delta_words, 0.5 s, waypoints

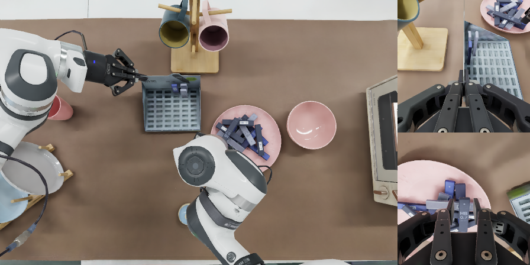R 66 788 56, 21 96 16, -85 10 52, 32. L -161 722 243, 77 63 1, 2 0 -100, 3. Camera 854, 0 99 12, 100 0 0

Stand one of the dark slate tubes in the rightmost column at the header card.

R right 2 down 22 away 4 cw 2 tipright 1 close 1 L left 2 down 6 tipnear 1 tipleft 1 close 3
